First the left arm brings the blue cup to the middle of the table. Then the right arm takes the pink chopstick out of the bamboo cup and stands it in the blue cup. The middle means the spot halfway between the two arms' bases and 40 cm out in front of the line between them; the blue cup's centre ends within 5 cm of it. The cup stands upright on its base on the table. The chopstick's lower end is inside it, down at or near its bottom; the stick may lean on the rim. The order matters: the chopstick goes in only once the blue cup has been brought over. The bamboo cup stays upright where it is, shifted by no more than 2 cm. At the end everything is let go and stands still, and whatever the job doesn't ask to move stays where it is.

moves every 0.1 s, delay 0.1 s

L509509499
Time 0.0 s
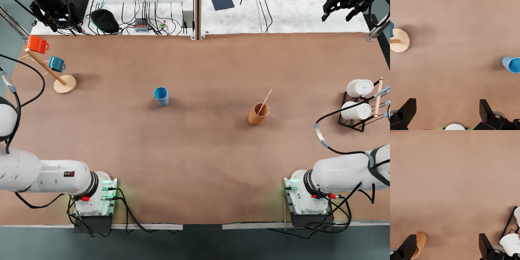C569 R630646416499600508600501499088e629594293 L372644400497600492600503498090e369593290

L518517498
L528527497501503500500
L535532496501504499500
L535531494501504499500
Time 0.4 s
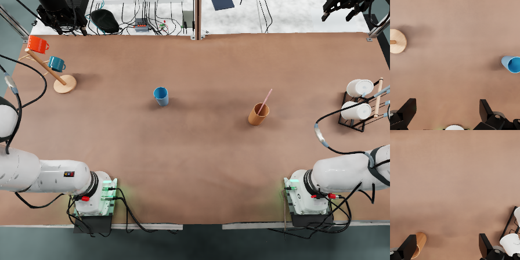C569 R630646416499600508600501499088e629594293 L376649401497600491600503495090e369593290

L535530491502505499500
L535529490502505499500
L537529488503506498500
L529521488502504498500
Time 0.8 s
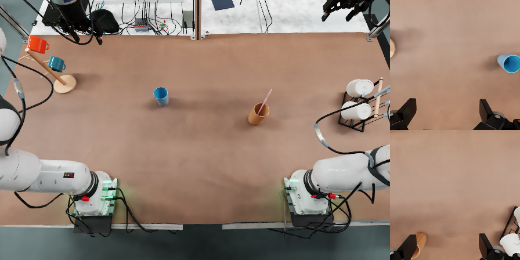C569 R630646416499600508600501499088e629594293 L386659401496600492599503488090e370593289

L528521487503505498500
L529522488503505498500
L533525488503507498500
L527520488502506498500
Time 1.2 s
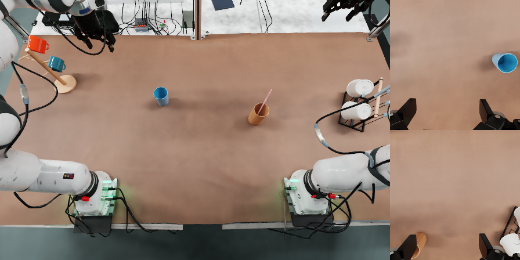C569 R630646416499600508600501499088e629594293 L395668400496600493598502482090e372593288

L528521488502506498500
L529522489502507498500
L533526490503508498500
L527520491502507498500
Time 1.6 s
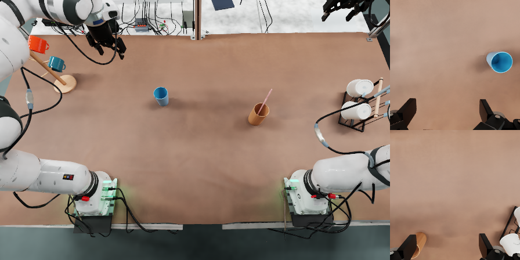C569 R630646416499600508600501499088e629594293 L403676398496600494597502476090e373593288

L528522491502507498500
L529524493502508498500
L534529494502509498500
L528524495501508498500
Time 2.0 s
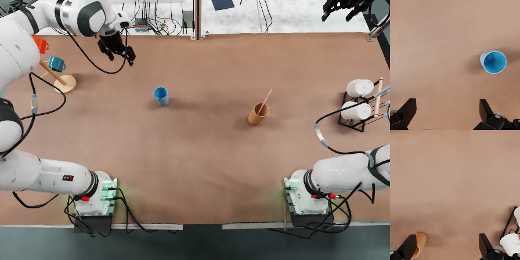C569 R630646416499600508600501499088e629594293 L412683396497600496595502470090e374593288

L529526496501508498500
L530527498501509498500
L533531498501510498500
L527525498501508498500
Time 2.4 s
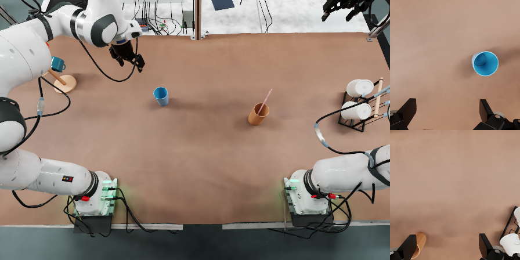C569 R630646416499600508600501499088e629594293 L420691395498600497593501463090e375594290

L528527498501509499500
L528528499501509499500
L531532498502510499500
L524526499502509500500
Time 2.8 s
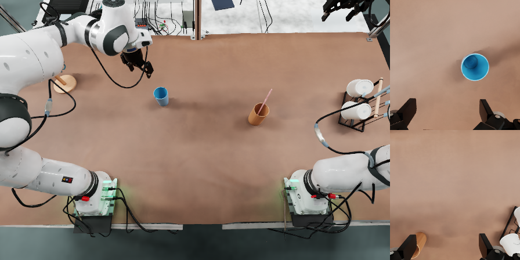C569 R630646416499600508600501499088e629594293 L429700393499600497590499457090e377595293

L523529500502508500500
L522532500502508500500
L524536501502508500500
L519529500501506501500
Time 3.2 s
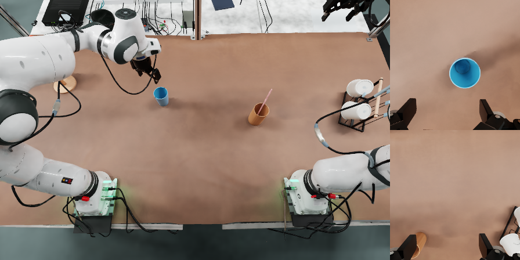C569 R630646416499600508600501499088e629594293 L436709392500600498587499451090e379597298

L517530500501505501500
L514528502501503501500
L513526503
L511524502
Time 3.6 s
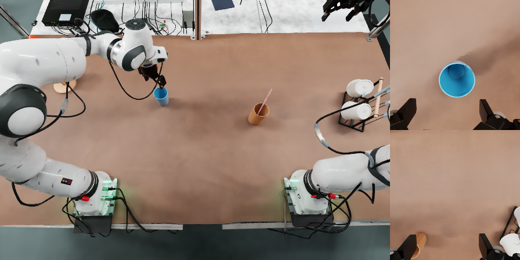C569 R630646416499600508600501499088e629594293 L441718392500600498585499447090e381599303

L509517502
L507514502
L505511502
L504510503
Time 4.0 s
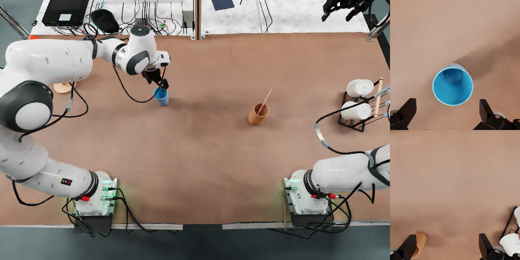C569 R630646416499600508600501499088e629594293 L443725392500600497584498446090e383601306

L504510502
L503510502
L503510502
L503510502
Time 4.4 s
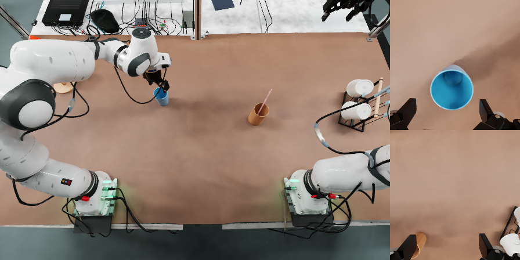C569 R630646416499600508600501499088e629594293 L443727392500600497584498446090e383602308

L503507502
L502504501
L502502501
L502500502
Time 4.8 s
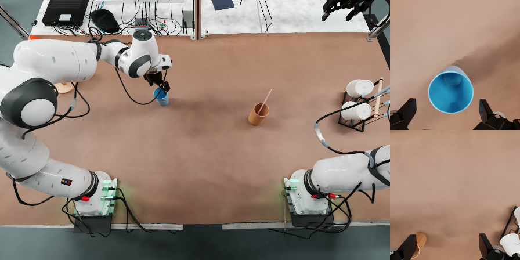C569 R630646416499600508600501499088e629594293 L444729392500600497584498446090e384602309

L501500502
L501500502
hold
hold
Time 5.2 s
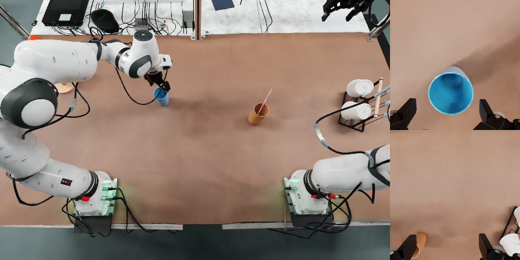C569 R630646416499600508600501499088e629594293 L444729392500600498584499446089e384603309

hold
hold
hold
hold
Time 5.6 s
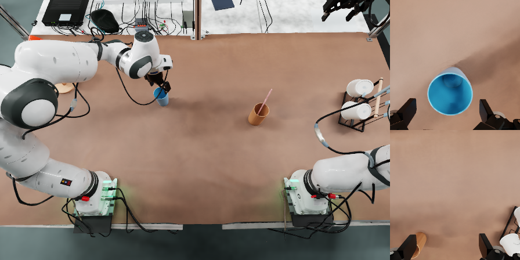C569 R630646416499600508600501499088e629594293 L444730392499600499585500447090e384603309

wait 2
L501503499
L501506499
L501508499
L501510499
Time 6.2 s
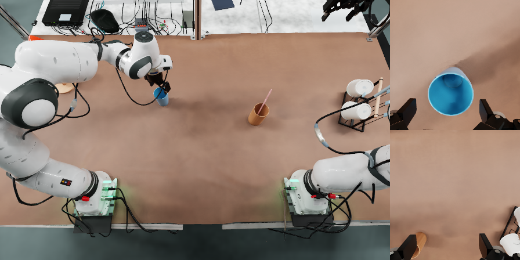C569 R630646416499600508600501499089e629594293 L444730392499600499584500447089e384603309

L501511500
L501510500
L501510501
L501510501
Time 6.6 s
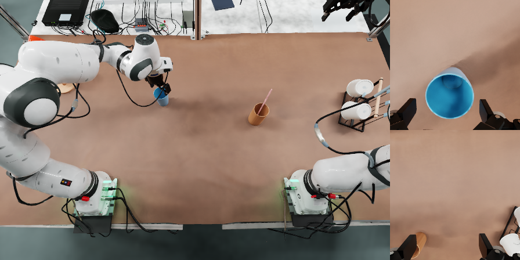C569 R630646416499600508600501499089e629594293 L444733392499600499584500446089e384603310

L501510501
L501511501
L501511501
L501511500
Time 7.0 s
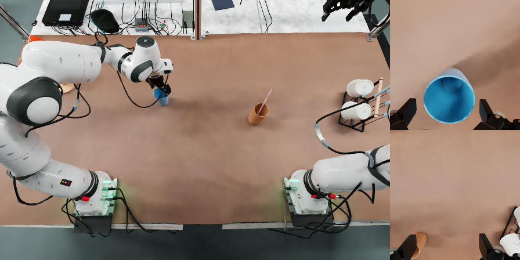C569 R630646416499600508600501499089e629594293 L444736392499600499584500446089e385604311

L501511500
L501511500
L500511501
L500511501
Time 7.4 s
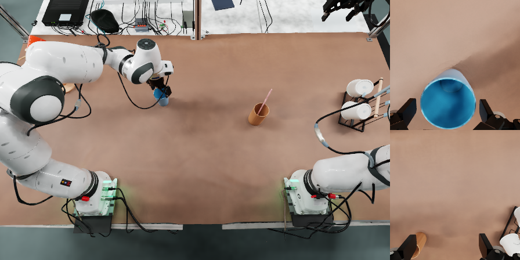C569 R630646416499600508600501499089e629594293 L444739391499600499584500446089e385605313

L500511501
L501510501
L501507501
L501504501
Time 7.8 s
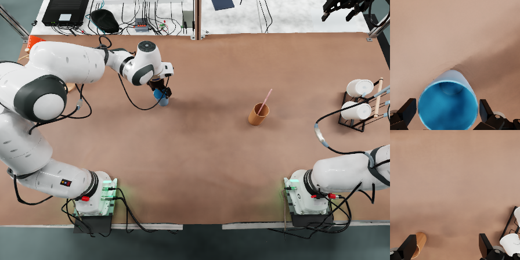C569 R630646416499600508600501499089e629594293 L444741392499600499584500446089e386606314

L501502501
hold
hold
L501500501500500500460
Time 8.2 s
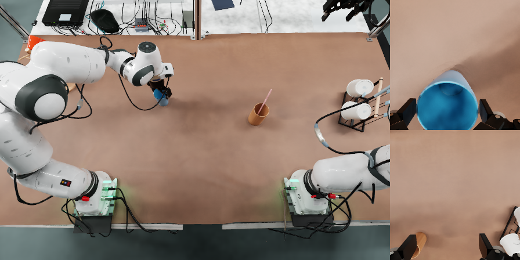C569 R630646416499600508600501499089e629594293 L444742391499600499584500446089e386607315

L501500501500500500460
L501500501500500500460
L500501501500500500460
L500500501500500500460
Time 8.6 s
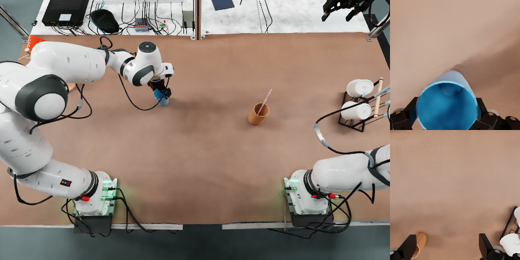C569 R630646416499600508600501499089e629594293 L444742392499600499585500447079e386607315

L500500501500500500460
L502492500
L503484499
L514474494
L523465488
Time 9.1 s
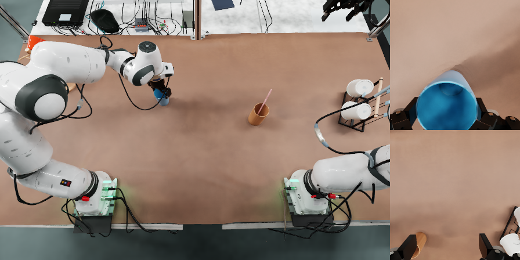C569 R630646416499600508600501499089e629594293 L445741392500600500585500447079e386606314

L534465481
L540467476
L540473474
L540481474
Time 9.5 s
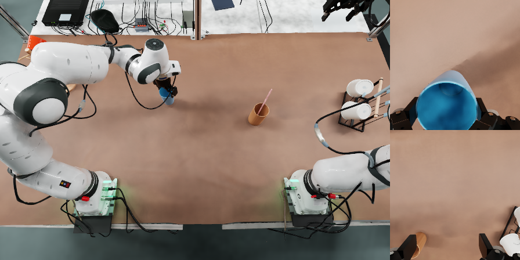C569 R630646416499600508600501499089e629594293 L455735389500600501584501446079e388606312

L540486476
L541489477
L543492479
L545496480
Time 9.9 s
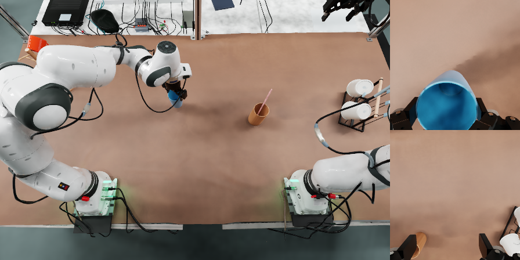C569 R630646416499600508600501499089e629594293 L468732382500600501585501447079e392606310

L546498481
L546502482
L546504482
L542504485
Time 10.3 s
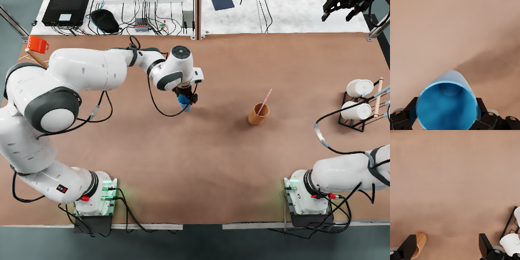C569 R630646416499600508600501499089e629594293 L481732376500600501585501447079e397608311

L537508487
L531509490
L525510492
L517506495
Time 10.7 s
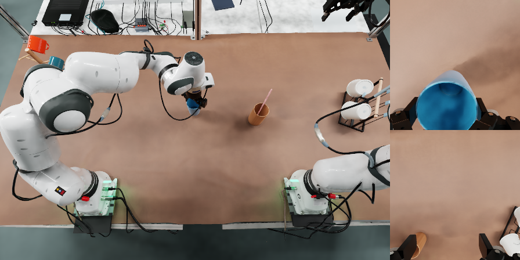C569 R630646416499600508600501499089e629594293 L492735372500600501585500447079e403613313

L511506497
L507506498
L505506499
L504504499
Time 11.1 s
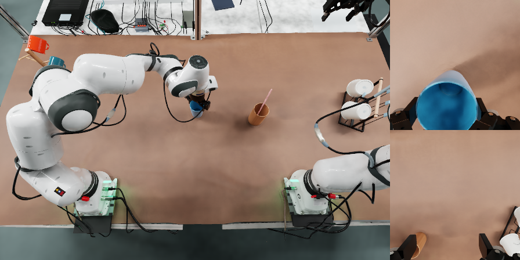C569 R630646416499600508600501499089e629594293 L495739371500600500585500447079e406616315

L504504499
L504504500
L504503500
L505503501
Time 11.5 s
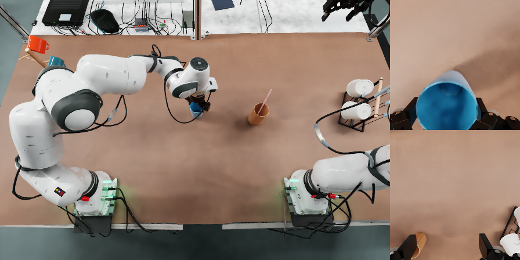C569 R630646416499600508600501499089e629594293 L495741370499600499585501447079e406617316

L504503501
L504502501
L504502501
L504502501
L504502501
L504502501
L504502501
L504502501
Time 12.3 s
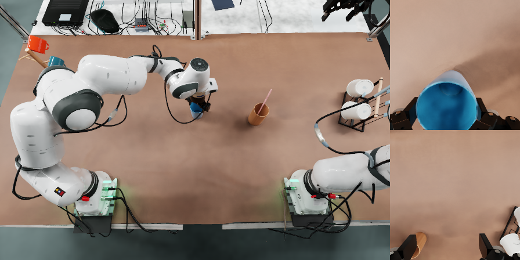C569 R630646416499600508600501499089e629594293 L495742370499600499585501447079e407617316

L503502501
L502502500
hold
L500502499
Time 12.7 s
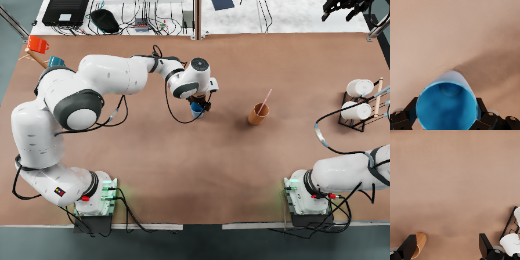C569 R630646416499600508600501499089e629594293 L496742371499600500585500447079e407618316

L500502499
R493508495499499500500 L500501499500500500514
R485517490498499501500 L500501499500500500510
R477527485495497503500 L499495499500500500510
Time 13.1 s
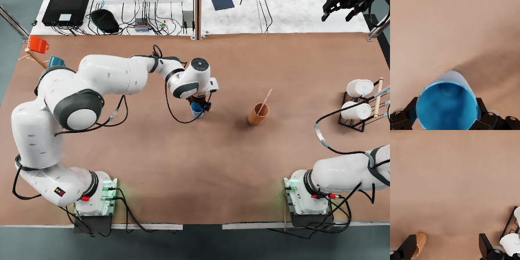C569 R630646416499600508600501499089e629594293 L496742371499600500585500447080e407618316

R470532480493495505500 L499488499500500500508
R471529480493495506500 L498482499
R470529479492494507500 L496471499
R470529478491492508500 L493463497
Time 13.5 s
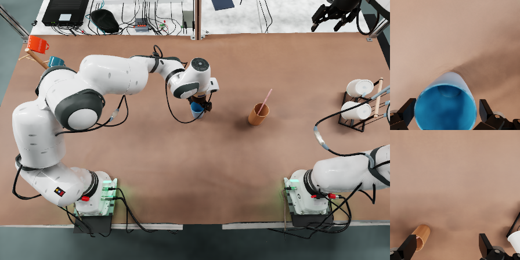C569 R623656412496600500600504503089e628594293 L497742371500600500585500447089e407618316

R468531477490491509500 L489456495
R475524482492493507500 L488459492
R474525483491493507500 L482454489
R472527482490493507500 L476450487
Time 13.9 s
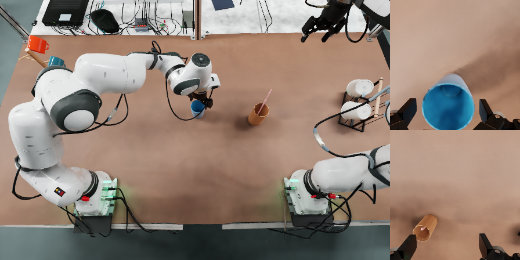C569 R615664406491599492599510509089e628594293 L497735373500600502585501447089e406616315

R468530479488491508500 L471445485497500500500
R475524484491493507500 L472454485497501500500
R474525484491493507500 L464456482497502501500
R473526483490493508500 L457459479497503501500
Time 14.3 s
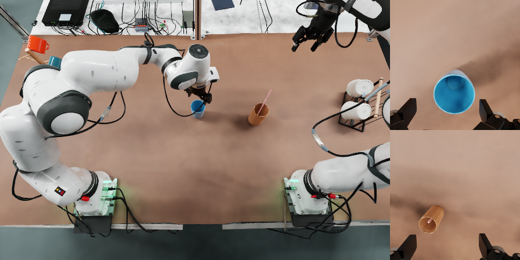C569 R608672401487597482598516514089e627595296 L495724373500600502586501449089e402611311

R470529479488492509500 L451458477496503501500
R475523484491493507500 L456464479497503500500
R475526484490493507500 L452466478497502500500
R474527482490493508500 L448468476498502501500
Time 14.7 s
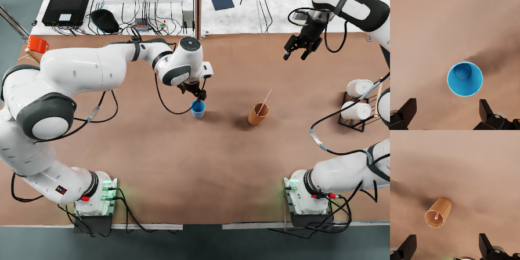C569 R601680396483594472595523519089e626596300 L487715372500600502586501449089e396605305

R472531479488492509500 L443469474497503501500
R477525483491493508500 L450474476498503501500
R479525484492495506500 L448474475498503500500
R480524484494496506500 L446474474
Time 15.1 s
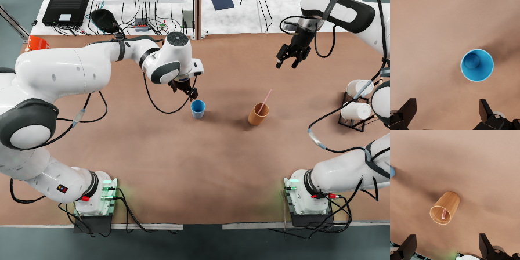C569 R595689392480590462593530523089e625598304 L477709370500600501586501448089e390599298

R479526481495496505500 L442474473498502500500
R483520485496497505500 L449477476
R485520487498498504500 L448477476
R487518490500500503500 L449478476
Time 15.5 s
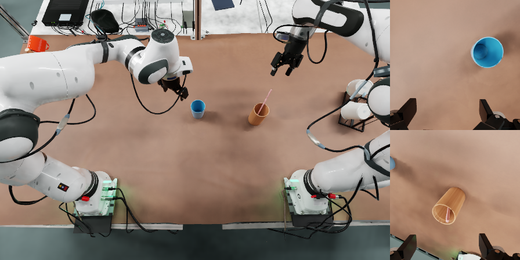C569 R591696387479587456591534524089e624599306 L467704368500600501586500448089e384595290

R488517491 L450480477
R489515491 L453481478
R490509493 L462485480
R492504495 L467487480
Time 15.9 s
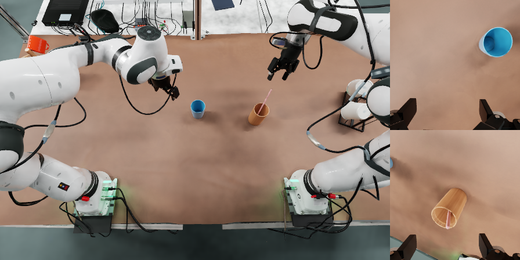C569 R589702385479587456591534524089e624599306 L457700366500600501586501448089e380593283

R493500497 L470489480
R494498497 L472490480498502500500
R494498498 L473490481498502500500
R494498497 L474490482498502500500
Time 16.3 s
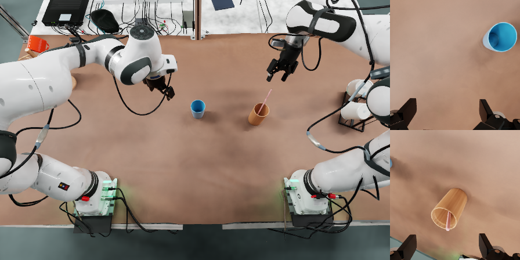C569 R589703384479587456591534524089e624599306 L453698364499600501586501448089e378592278

R496498497 L474490482498502499500
R498498497 L474491482498502499500
R500498497 L475491482498502499500
R501498498 L477492483498502499500
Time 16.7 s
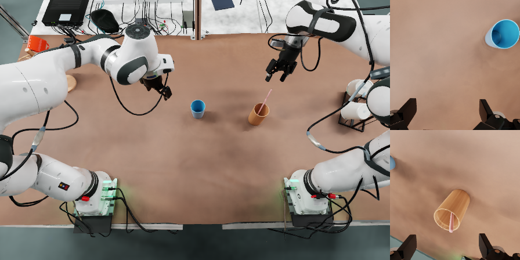C569 R587703384477587456590536524089e624599306 L450696364499600501585502448089e377592276

R501498498 L481493483498502499500
L483494483498502499500
L484495484498502499500
L485495484498502499500
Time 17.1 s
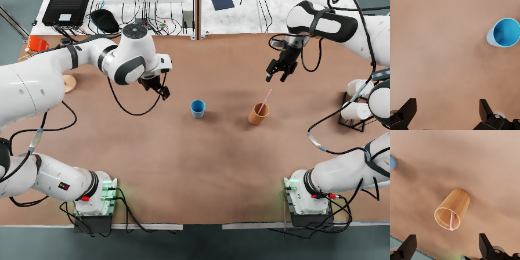C569 R587702383477587456590536524089e624598305 L449696364499600501585502448089e376591275

L485495484498502499500
L486494487
L490493491
L495492495
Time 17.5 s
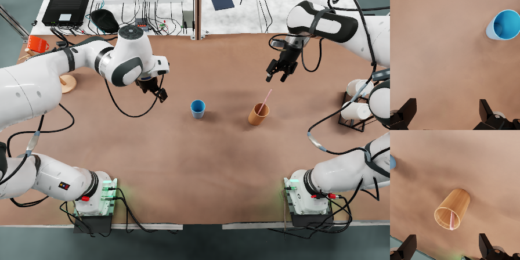C569 R587702383477587456590536524089e624598305 L446696360500600499585500447089e375591272

L499494498
L502497500
L503501501
L504503502
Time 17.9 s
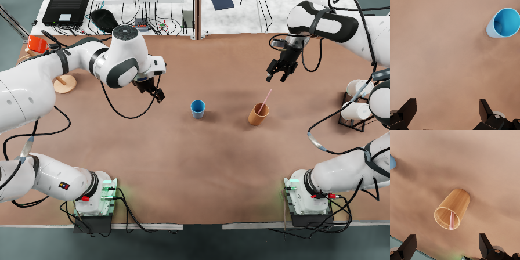C569 R587702383477587456590536524089e624598305 L444694359500600500585500447089e373591268

L503503502
L503503503
L503502503
L503502503
L503502503
L503502503
L503501503
L503500503
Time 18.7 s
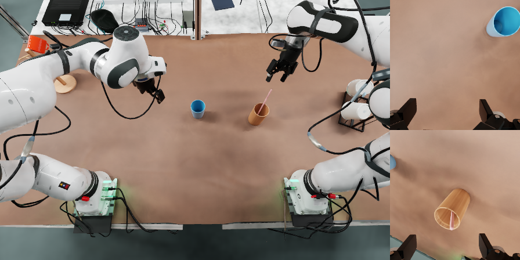C569 R587702383477587456590536524089e624598305 L444695359500600500584500446089e374591269

L503499503
L502498502
L501499502
L501499501
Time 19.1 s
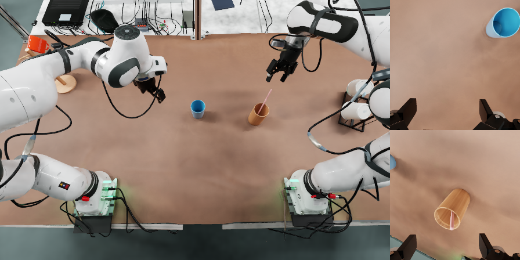C569 R587702383477587456590536524089e624598305 L445695360500600499584500446089e374591270

hold
hold
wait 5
R500506496500500501487
R501513491500500501487
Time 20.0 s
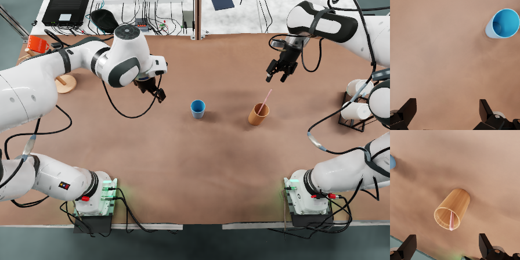C569 R587702383477587456590536524088e624598305 L445694360500600500584500446089e374591270

R500521486500500501471
R499525483499500500483
R498525482499500500484
R498518485
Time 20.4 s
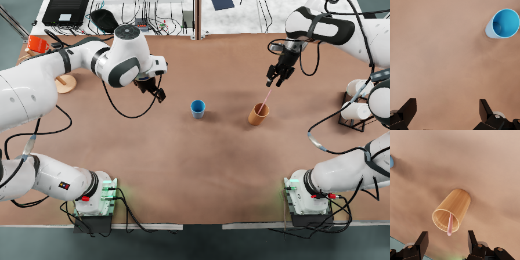C569 R587707381476586456590537523059e624598305 L445694360500600500584500446089e374591270

R498515488501500500488
R498512490501500500488
R498510490501500500489
R498510489
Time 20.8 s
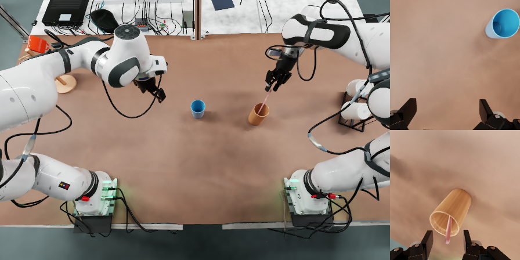C569 R586712379476586455590537523047e624598305 L445694360500600500584500446089e374591270

R499509490
R499507491501499500490
R500505492501499500490
R500503493501499500481
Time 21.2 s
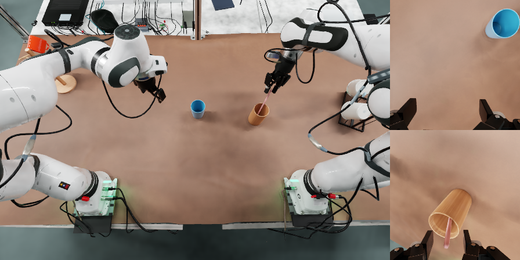C569 R586714378476586455590537523042e623598305 L445694360500600500584500446089e374591270

R500502494501500500490
R500502494501500500478
R500501494501500500487
R500499494501500500472
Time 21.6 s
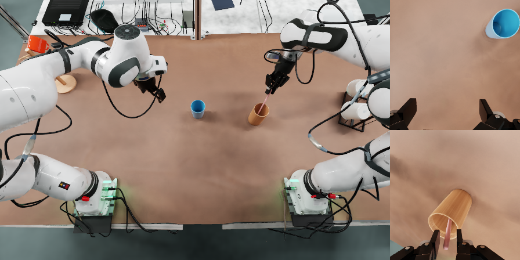C569 R586715377476586455590537523021e623598305 L445694360500600500585500447089e374591270

R500495495501500500484
R501494497501500500485
R501493497501500500492
R502494497501500500492
